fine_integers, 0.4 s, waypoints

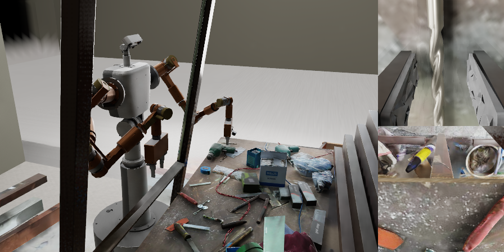R 342 -454 174, 0 0 -100, -2 100 0, 84. L 471 336 15, -1 1 -100, 17 -99 -1, 20. Camera 934 -1678 875, -32 88 -34, 94 34 0
34249,-45442,17446,348,-31397,-22,8393,47098,33564,1480,-31241,-2617,136,2037

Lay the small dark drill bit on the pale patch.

34249,-45442,17445,348,-31397,-22,8393,47655,29450,6821,-31309,2865,-408,2048
